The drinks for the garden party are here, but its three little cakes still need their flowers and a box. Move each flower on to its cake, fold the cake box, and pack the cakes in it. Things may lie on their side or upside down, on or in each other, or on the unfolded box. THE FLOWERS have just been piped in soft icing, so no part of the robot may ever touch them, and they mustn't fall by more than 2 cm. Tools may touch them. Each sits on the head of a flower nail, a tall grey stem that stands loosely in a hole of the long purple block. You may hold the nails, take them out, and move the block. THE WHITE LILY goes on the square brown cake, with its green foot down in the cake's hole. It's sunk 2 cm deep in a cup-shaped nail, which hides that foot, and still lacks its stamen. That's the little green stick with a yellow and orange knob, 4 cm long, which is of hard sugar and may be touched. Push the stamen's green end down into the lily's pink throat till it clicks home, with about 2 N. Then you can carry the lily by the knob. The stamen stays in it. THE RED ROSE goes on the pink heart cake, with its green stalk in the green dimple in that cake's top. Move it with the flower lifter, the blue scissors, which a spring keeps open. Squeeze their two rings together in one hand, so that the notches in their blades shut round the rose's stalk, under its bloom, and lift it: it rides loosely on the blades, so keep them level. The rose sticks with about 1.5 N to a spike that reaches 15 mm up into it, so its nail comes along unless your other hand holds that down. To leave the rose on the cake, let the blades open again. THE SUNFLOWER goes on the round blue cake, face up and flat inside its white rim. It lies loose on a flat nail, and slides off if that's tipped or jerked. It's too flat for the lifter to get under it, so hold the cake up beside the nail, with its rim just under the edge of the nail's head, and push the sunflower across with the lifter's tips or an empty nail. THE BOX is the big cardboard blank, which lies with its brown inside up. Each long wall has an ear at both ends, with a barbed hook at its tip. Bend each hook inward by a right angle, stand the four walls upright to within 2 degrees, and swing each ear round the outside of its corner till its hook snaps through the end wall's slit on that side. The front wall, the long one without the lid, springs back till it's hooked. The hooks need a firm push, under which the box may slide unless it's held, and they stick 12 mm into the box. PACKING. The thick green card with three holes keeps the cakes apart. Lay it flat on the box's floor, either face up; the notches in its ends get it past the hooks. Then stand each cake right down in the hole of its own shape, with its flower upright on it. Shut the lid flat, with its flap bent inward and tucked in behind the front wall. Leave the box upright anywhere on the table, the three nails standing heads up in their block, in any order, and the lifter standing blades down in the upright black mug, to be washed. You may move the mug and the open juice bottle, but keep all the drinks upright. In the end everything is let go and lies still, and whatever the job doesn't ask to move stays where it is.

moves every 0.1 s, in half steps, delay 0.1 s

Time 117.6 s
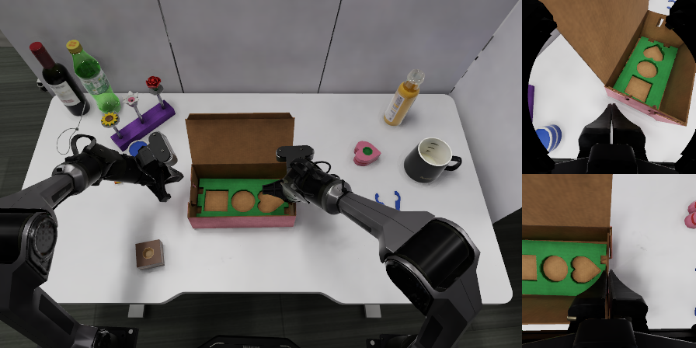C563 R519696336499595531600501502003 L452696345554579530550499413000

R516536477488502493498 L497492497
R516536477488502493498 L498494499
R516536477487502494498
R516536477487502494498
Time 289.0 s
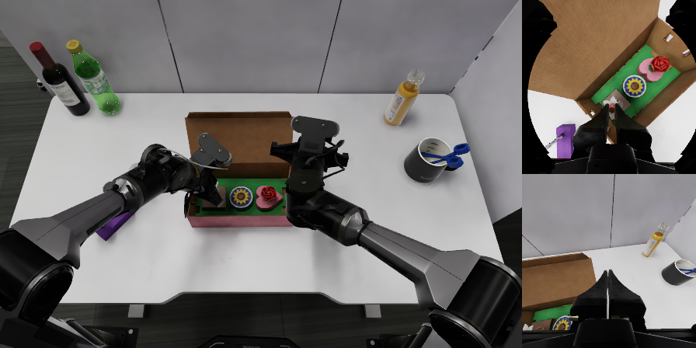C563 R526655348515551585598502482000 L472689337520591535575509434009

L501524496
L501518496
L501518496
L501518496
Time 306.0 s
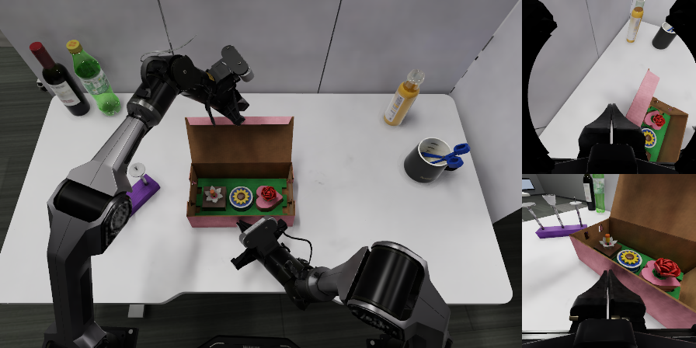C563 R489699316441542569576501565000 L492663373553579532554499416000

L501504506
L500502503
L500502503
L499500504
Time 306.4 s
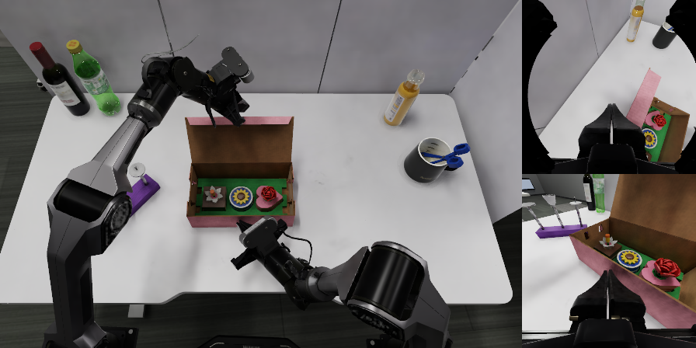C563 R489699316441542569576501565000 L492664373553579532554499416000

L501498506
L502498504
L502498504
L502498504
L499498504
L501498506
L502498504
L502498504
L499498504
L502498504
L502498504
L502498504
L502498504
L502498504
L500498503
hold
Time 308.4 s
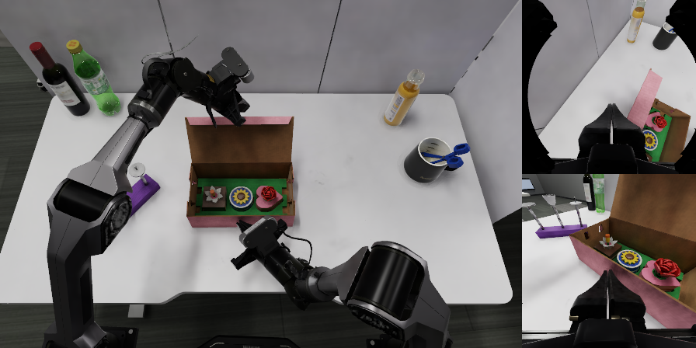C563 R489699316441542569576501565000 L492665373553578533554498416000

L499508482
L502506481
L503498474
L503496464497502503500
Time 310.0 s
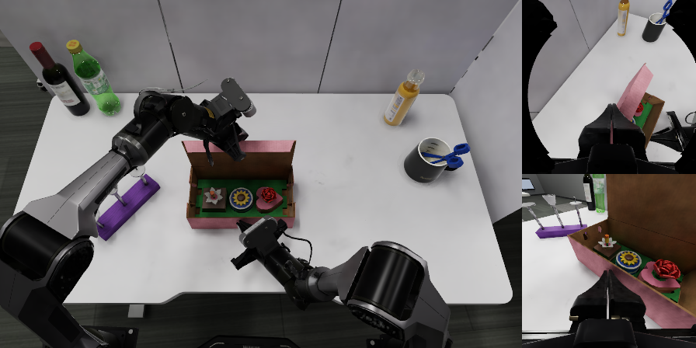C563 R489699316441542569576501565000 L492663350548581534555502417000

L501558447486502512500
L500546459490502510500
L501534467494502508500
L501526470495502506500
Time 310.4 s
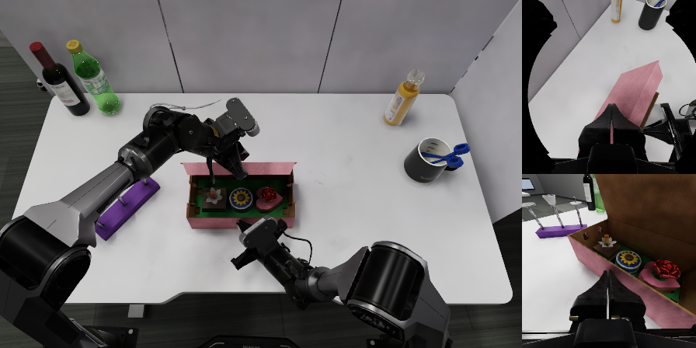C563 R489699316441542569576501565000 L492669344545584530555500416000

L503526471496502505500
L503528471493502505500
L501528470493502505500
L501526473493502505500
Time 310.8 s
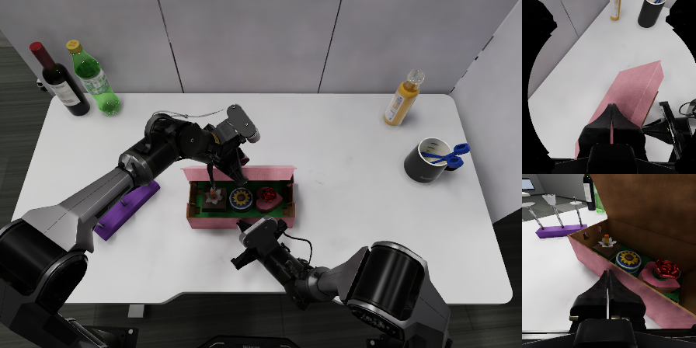C563 R489699316441542569576501565000 L492671342545584530555500417000

L502520478495502503500
L502518481495504503500
L502516481495504503500
L502514481495504503500
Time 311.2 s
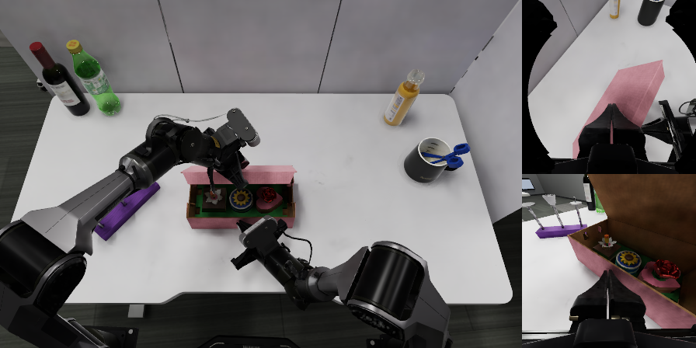C563 R489699316441542569576501565000 L492672341545584530555500417000

L502514481495502503500
L501514483493504505500
L501514483493504505500
L502514481493504505500
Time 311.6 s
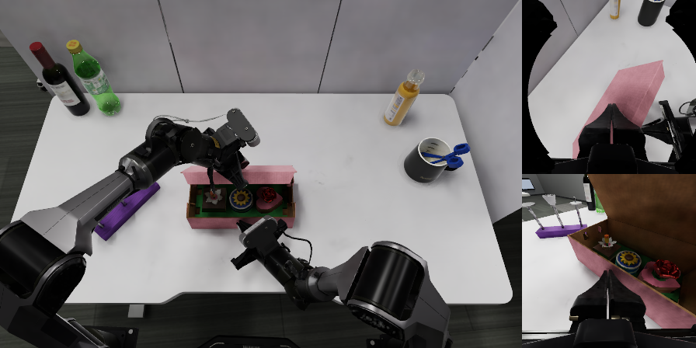C563 R489699316441542569576501565000 L492672341545584530555500417000

L502514481493504505500
L502514481493504505500
L502514481493504505500
L502514481493504505500
L502514481493504505500
L501514483493504505500
L503512484495504503500
L503510487
L502510488
L502510488
L502510488
L502510488
L502510488
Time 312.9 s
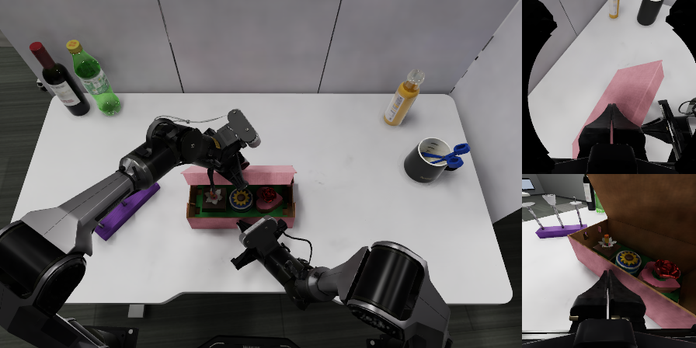C563 R489699316441542569576501565000 L492672340545584530555500416000

L502510491
L502506494
L500504497
hold
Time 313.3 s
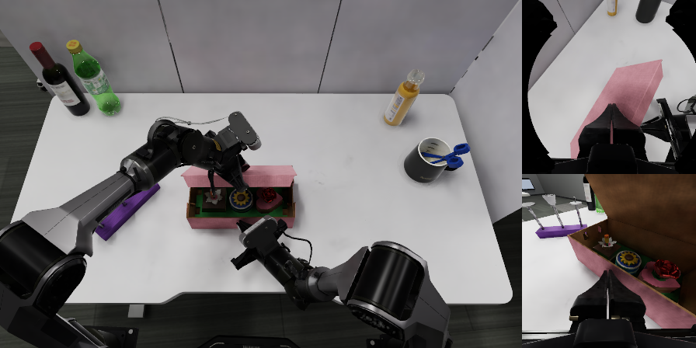C563 R489699316441542569576501565000 L492673339544585528554500416000

hold
hold
R507496482500500500513 L500516490
R514492463500500500513 L502528481
R526484439499500502532 L500540474
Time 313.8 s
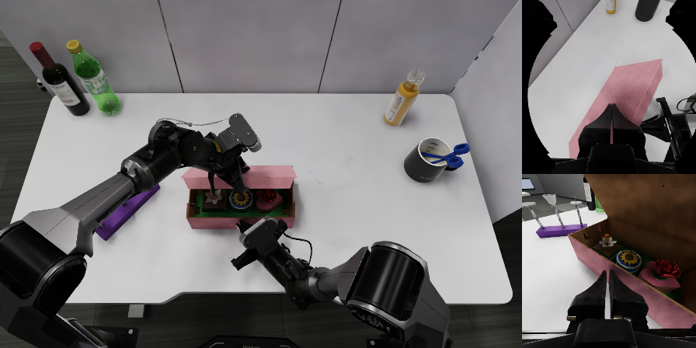C563 R490700314441543568576501565011 L492676337543586526554498416000

R532476425499500502525 L500540477
R528476433499500502513 L501536480
R525480440499502502515 L500546477
R525482443500502500514 L500554477
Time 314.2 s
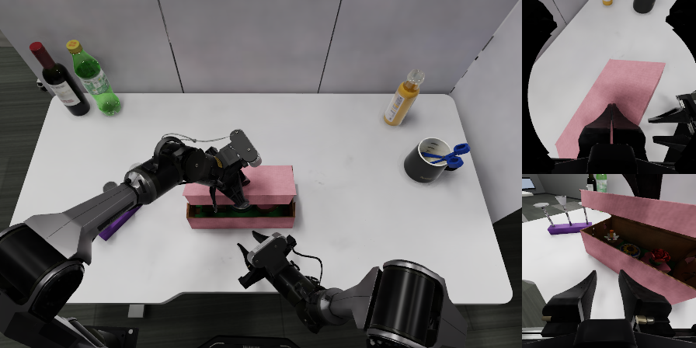C563 R494696303441543568576502565041 L492682333544586527554499416000

R518486461500500500507 L501560480
R512492479 L501562486
R505494491 L502564488
R502496494 L500570490
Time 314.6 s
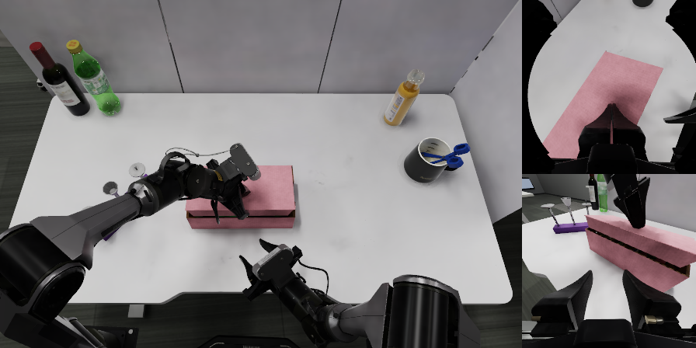C563 R496695299441543569577502564049 L493689331545584529554500416000

R504496495 L499570489
R504496495 L494584485494500508500
R502496494 L491576482491500508500
R503496497 L485572477488502511500
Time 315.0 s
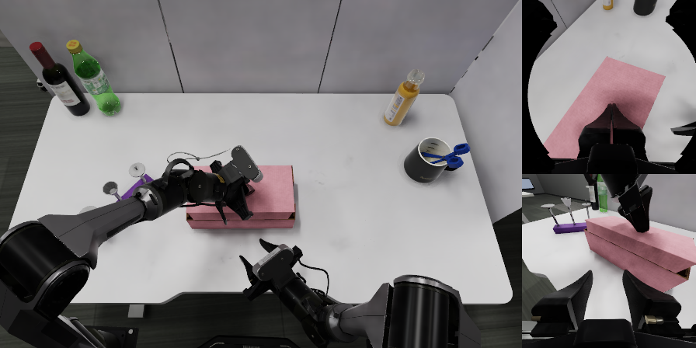C563 R496695299441543569577502564049 L495689333549580536556503417000

R503498497 L482568475484504513500
R502498494 L481568472484504513500
R502498494 L481550472484504513500
R503496497 L481530472484504513500
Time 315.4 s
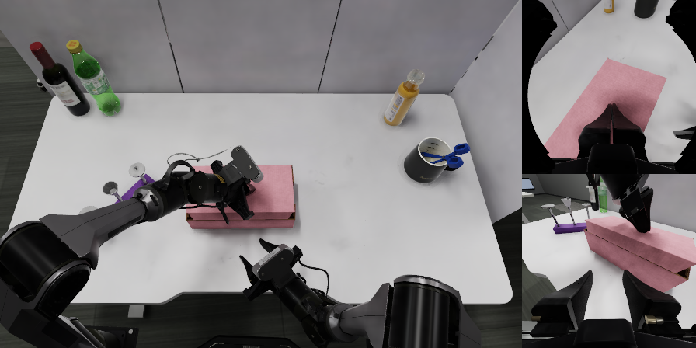C563 R496695299441543569577502564049 L496689333549579536556503417000

R501498496 L480508471483502515511
R504498495 L478482470482504513511
R504498495 L480472471484504513507
R504498495 L487456482491502508526
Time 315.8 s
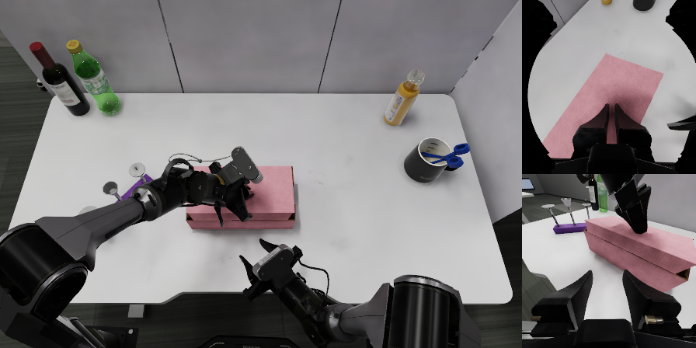C563 R496695299441543569577502564049 L493688329545585528554499416009

R504498495 L494440501497500503526
R503498497 L501430511504498498515
R501496496 L504426521508498496500
R500496497 L505436522509496495500
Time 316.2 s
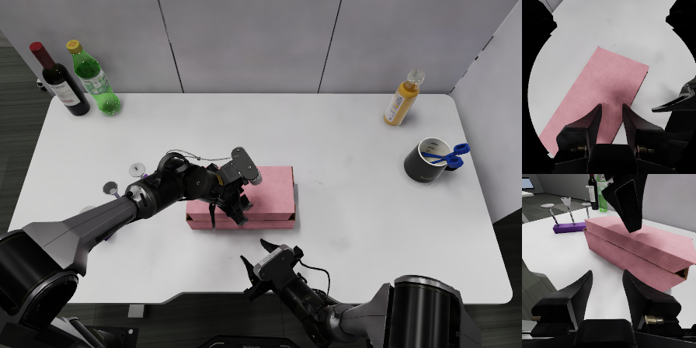C563 R497695299441543569577502564049 L492683326542588523553497415035

L504444521509496495514
L504448521509496495514
L505450522509496495508
L504450524511496493500
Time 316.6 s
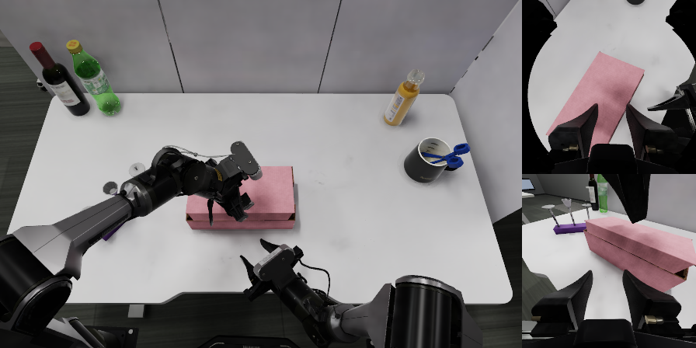C563 R497694299441543569577502564049 L492679326542588523553497415048

L505452522511498493500
L504452521511498493500
L504454524509496495500
L504460524509496495500
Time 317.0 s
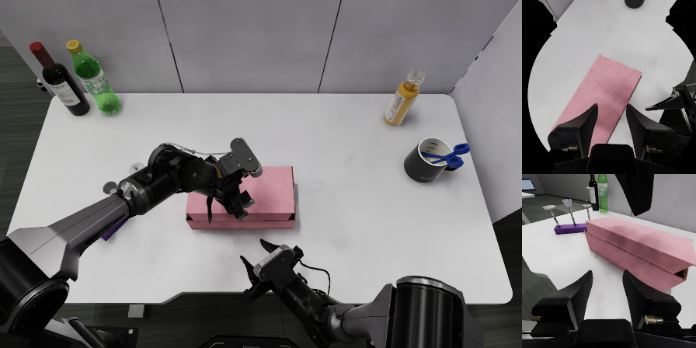C563 R497694299441543568576502565049 L492676326542588522553496415049

L504466524509496495500
L502470522511496493500
L502470522511496493500
L502470522511496493500
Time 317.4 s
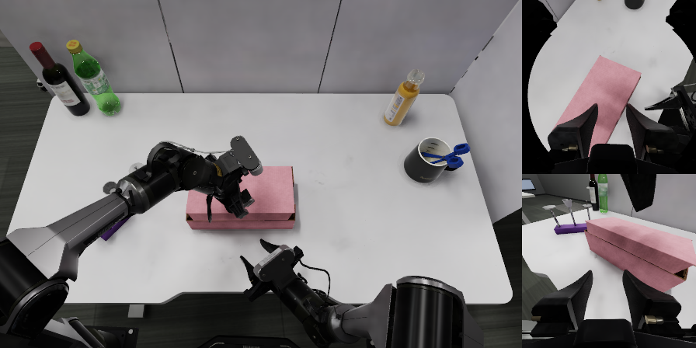C563 R497694299441543568576502565049 L492675326542588522553497415049

L502472522511496493500
L502472522511496493500
L502472522511496493500
L502472522509496495500
L502472522509496495500
L502476522509496495500
L502478520509496495500
L502478520509496495500
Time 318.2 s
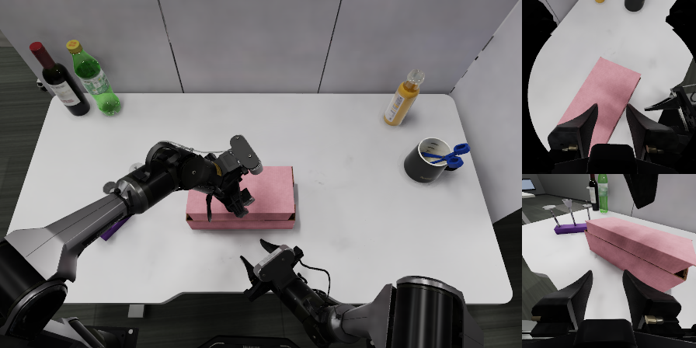C563 R497694299441543568576502565049 L492674326542588523553497415049

L502478520508496496500
L502480520508496496500
L502480520508496496500
L503480518508498496500
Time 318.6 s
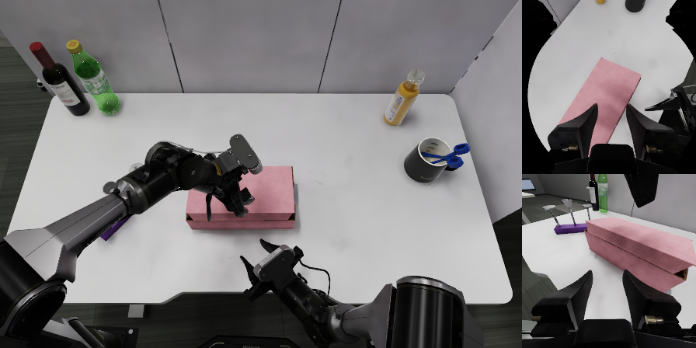C563 R497694299441543568576502565049 L492674326542588524553497415049

L503480518508498496500
L503480518508498496500
L503480518508498496500
L503480518508498496500
L503480518508498496500
L503484515507498495500
L501488511505498497500
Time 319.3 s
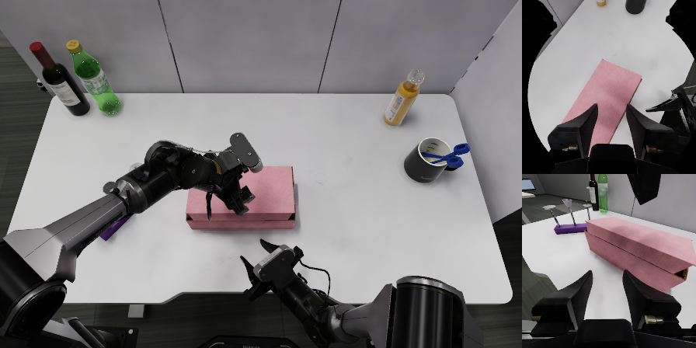C563 R497694299441543568576502565049 L492673327543587525553499415049

L501492508
L501494506
L499496504
L499498504
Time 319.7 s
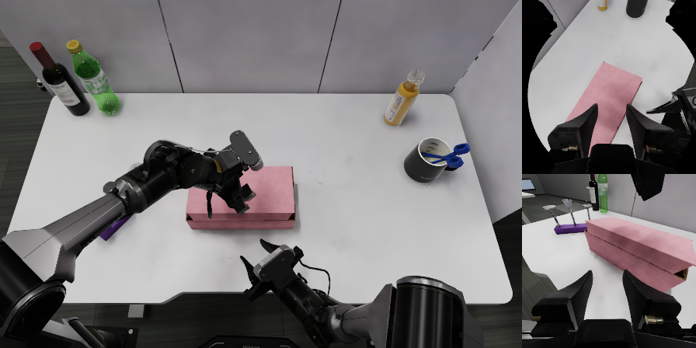C563 R497694299441543568576502565049 L493672328543586526553499415049

L499498504
L496504499503508505500
L492510494506516512500
L486518489508524522500
L485524480509532528500
L485528477509534530500
L483532476508536532500
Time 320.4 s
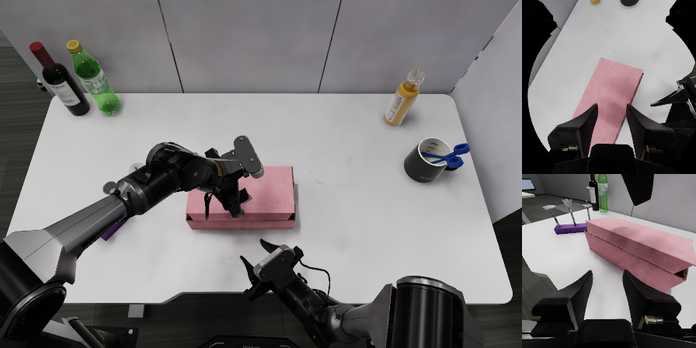C563 R497694299441543568576502565049 L490674326537589526540510409049

L483534476506534531496
L482538475505534532500
L480544474504534534500
L478548472505536535500
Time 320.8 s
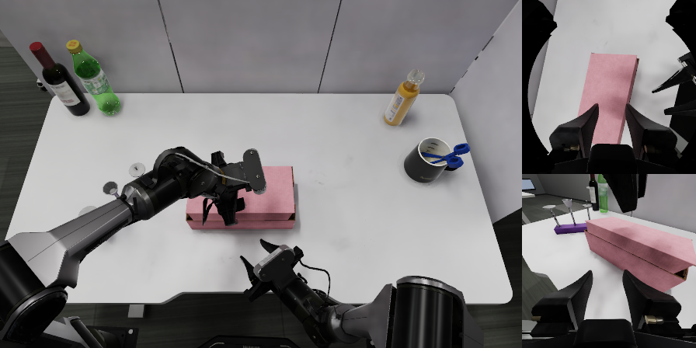C563 R497694299441543568576502565049 L488676324529592526521521405046

L480554477500528528500
L487554482499518520500
L488550486497510513500
L493544489497506510500
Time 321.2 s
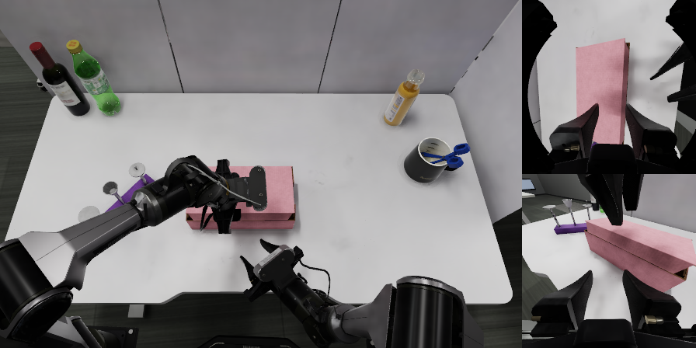C563 R497694299441543568576502565049 L486682321521594525507524403046

L495534493497504507500
L495532493498504506500
L496534492496502505500
L496536492
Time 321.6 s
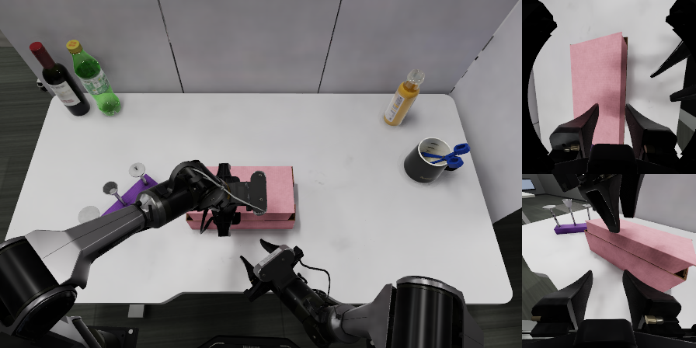C563 R497694299441543568576502565049 L486684321521594525506525403046

L498538493
L497532495
L495526493
L495520493
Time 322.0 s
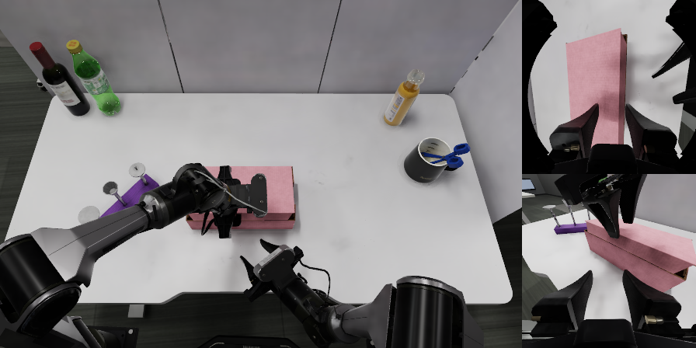C563 R497694299441543568576502565049 L486687321521595525506525403046

L493520492
L495518493
L495518493
L495518493
L495518493
L495518493
L495516493
L497512495
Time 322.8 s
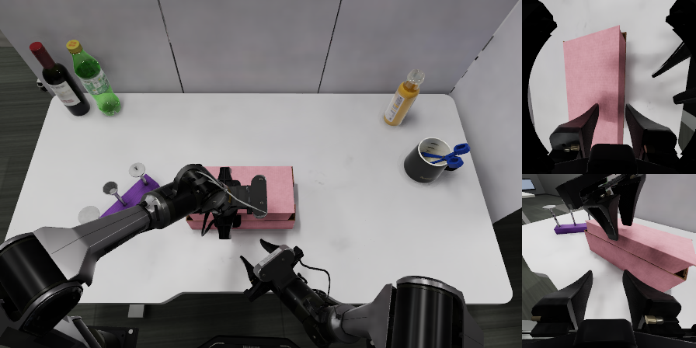C563 R497694299441543568576502565049 L486688321519595524505523403046

L500506497
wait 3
L500506503
L499510504
L499514504
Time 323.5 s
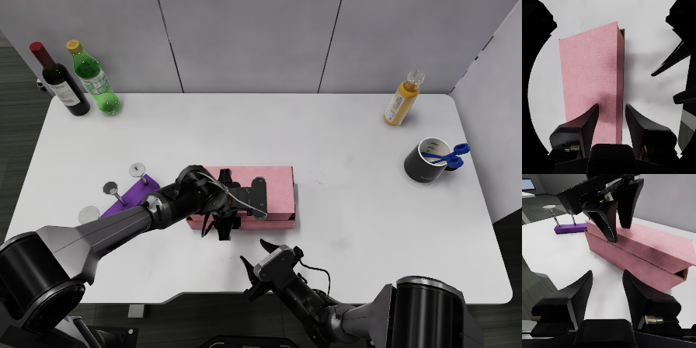C563 R497694299441543568576502565049 L486689321519595524505523403046

L499518504
L497514503500500500494
L496510502500500500494
L494510501499500502489
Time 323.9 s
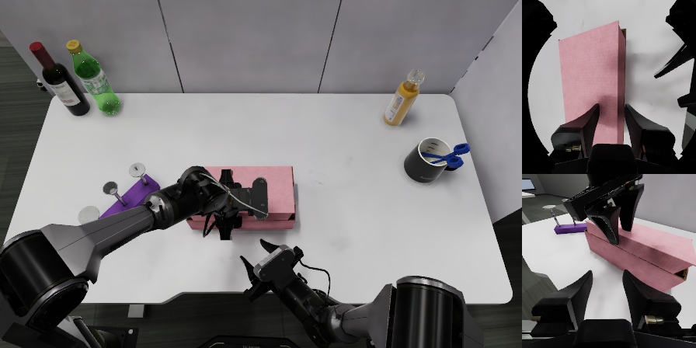C563 R497694299441543568576502565049 L487690322520595525505524403041

L493510497497500503492
L491510495497500503495
L491512495
L491512495
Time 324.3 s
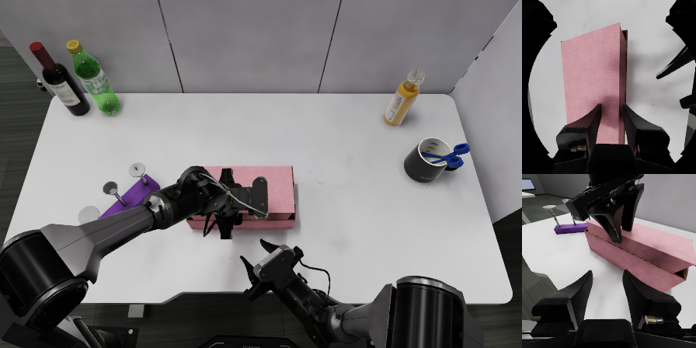C563 R497694299441543568576502565049 L487690322521594526505525403034

L492512494
L492512494
L491512495
L491516495
L491520495
L491526495
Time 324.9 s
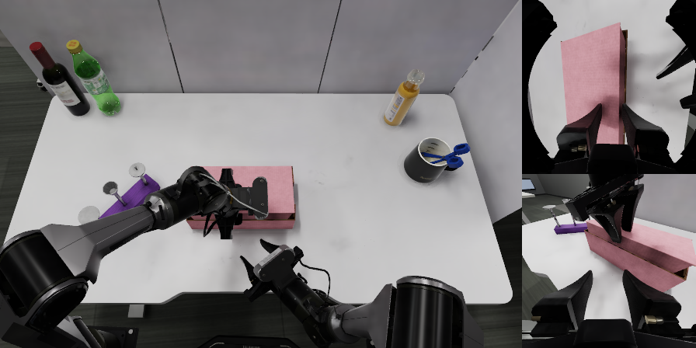C563 R497694299441543568576502565049 L487691322521594526505525403034

L491530495
L491528495496500505500
L491524495495500503500
L491520495495498503526
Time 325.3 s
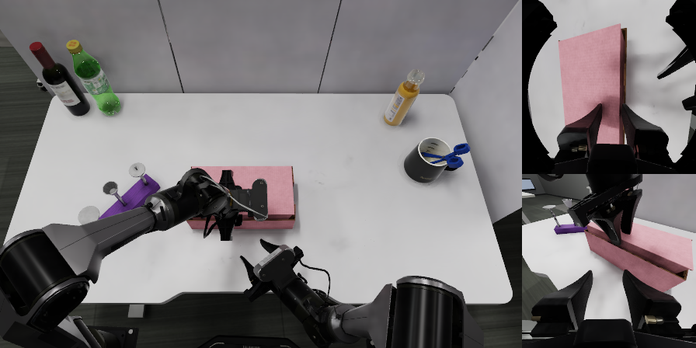C563 R497694299441543568576502565049 L487692322521594526505526403034

L491518495496500505526
L493516497495498503515
L494510498
L494510498
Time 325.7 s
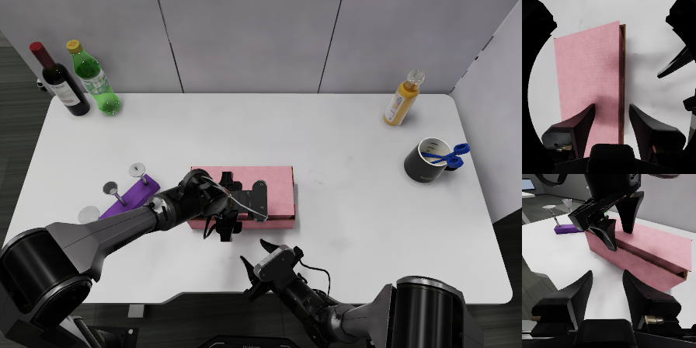C563 R497694299441543568576502565049 L486693322520595525504525403058

L494510498
L494508498
L494522498
L494534498
L494544498
L491550495
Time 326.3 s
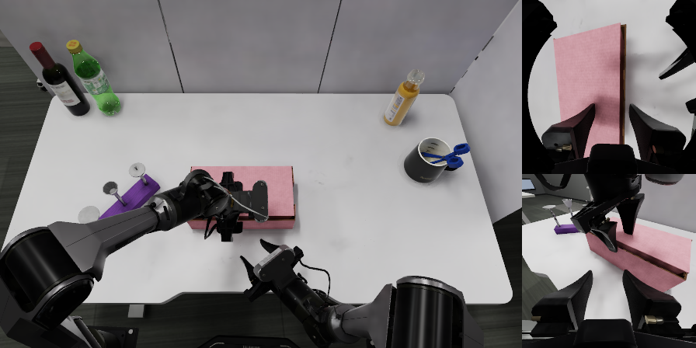C563 R497694299441543568576502565049 L487695322521594526504525403058

L488542496496498505500
L485538493495498506500
L482538488491498508500
L481538485490496510500
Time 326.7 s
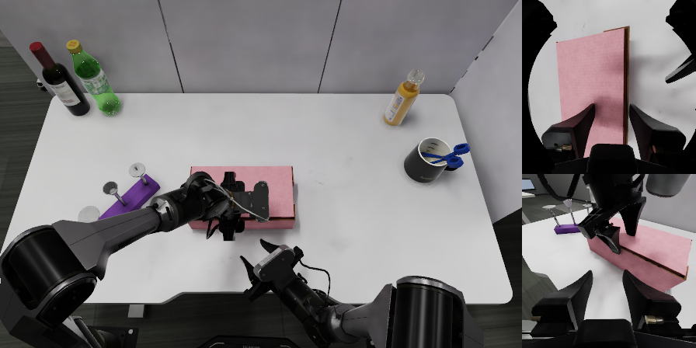C563 R497694299441543568576502565049 L488695323524593529504528404058

L480520484490496510500
L480502484490496510500
L480468484488496508500
L481432485491498508500
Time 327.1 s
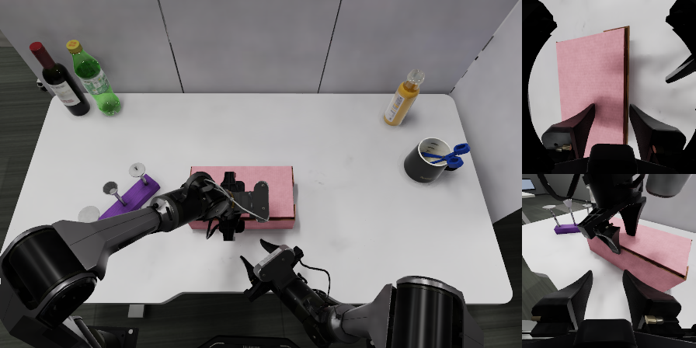C563 R497694299441543568576502565049 L487695323521594527504527404059

L486400489493498505500
L497376497
L500388500
L500406497
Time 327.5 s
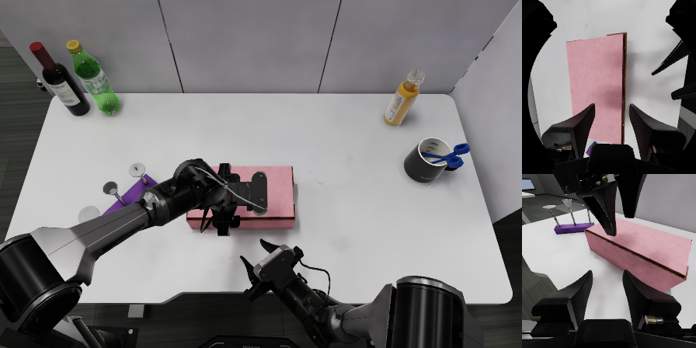C563 R497694299441543568576502565049 L485680322518595524505524403059

L499440494
L499464494
L501478496
L503482497
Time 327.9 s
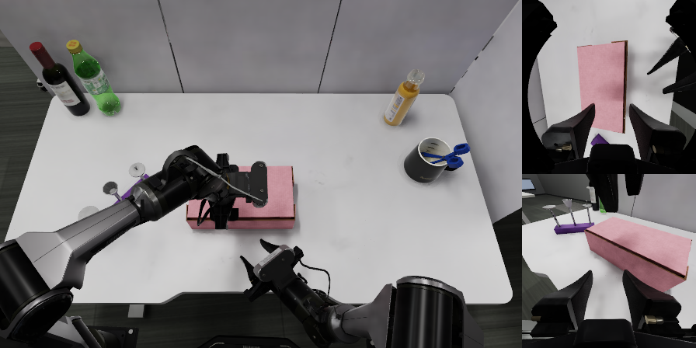C563 R497694299441543568576502565049 L485675322517596524505523403059

L504482498
L504482498
L504482498
L504482498
L504482498
L503484497
L501488498
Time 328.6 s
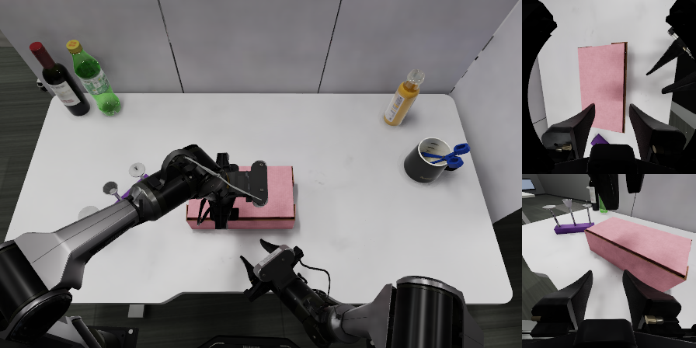C563 R497694299441543568576502565049 L485674321518595524505523403059

L501494498
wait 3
L500516500
L500532500
L500560503
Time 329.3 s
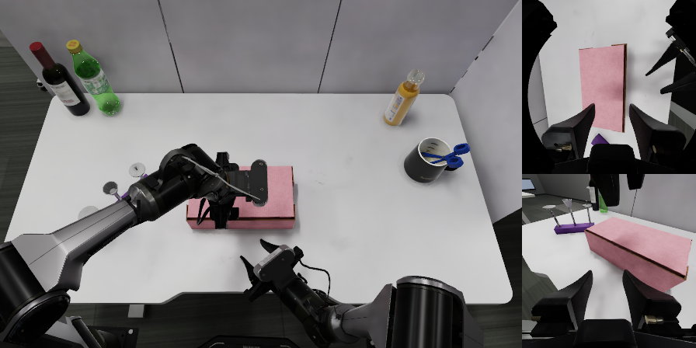C563 R497694299441543568576502565049 L486674321519595524505524403059

L500584503
L499576504
L499578504
L498578506
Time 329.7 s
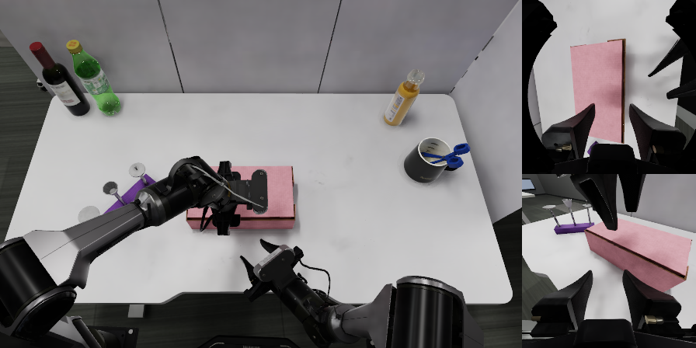C563 R497694299441543568576502565049 L486684321520595524504524403059

L495576506
L493570505
L492560504
L492554504
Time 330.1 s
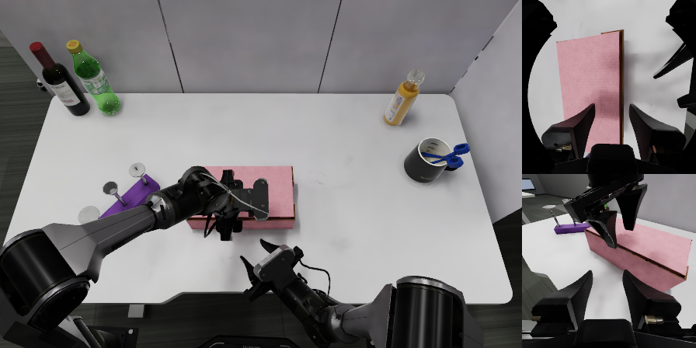C563 R497694299441543568576502565049 L487693321520595524503524403059

L490540502
L490530502
L490522502499498502494
L489520501497498503494
